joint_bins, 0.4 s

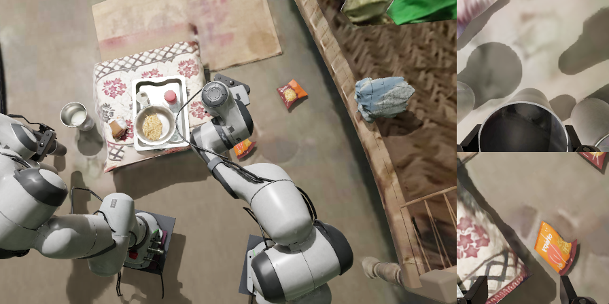R joints 77 -3 -43 -124 -13 130 53, 490 13 370, 20 -5 -98, -21 -98 0, 68. L joints 94 7 -34 -138 6 144 157, 251 704 214, 0 -1 -100, -98 20 -1, 76. Camera 126 -71 1461, 20 4 -98, 21 -98 0

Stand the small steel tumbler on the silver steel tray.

128 128 128 128 128 128 128 195 128 127 128 128 128 128 128 105
